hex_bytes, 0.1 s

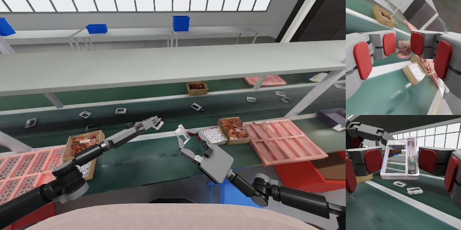R 58 523 345, -74 -17 65, 66 2 75, 33. L -96 504 440, 67 19 72, 64 -64 -42, 20. Base. Camera 751, 1 73 68, 100 -1 0

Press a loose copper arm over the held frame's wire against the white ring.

800800800800800800C6A80E8297FF7D98037E8CEC800800800
